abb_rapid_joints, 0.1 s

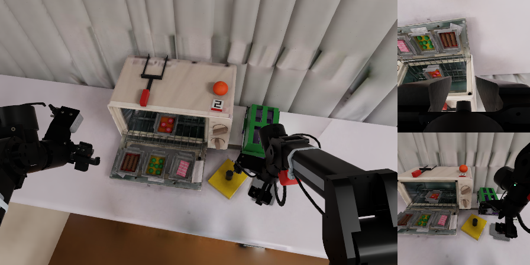R joints 14 116 71 -39 -1 -54, 360 -151 52, 8 2 -100, -93 36 -6, 72. L joints 20 70 55 -42 17 26, 309 315 236, 56 -9 -82, 15 99 -1, 39. Camera 47 -2 793, 53 8 -84, 14 -99 0
T_ROB_R: MoveAbsJ [13.9,115.9,70.8,-38.6,-0.9,-54.5], vmax, fine, tool0;
T_ROB_R: g_MoveTo 72.0;
T_ROB_L: MoveAbsJ [19.6,70.1,55.4,-41.9,17.4,25.9], vmax, fine, tool0;
T_ROB_L: g_MoveTo 39.0;

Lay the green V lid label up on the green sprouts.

T_ROB_R: MoveAbsJ [14.5,119.2,73.9,-41.6,-0.7,-55.5], vmax, fine, tool0;
T_ROB_R: g_MoveTo 70.8;
T_ROB_L: g_MoveTo 39.7;
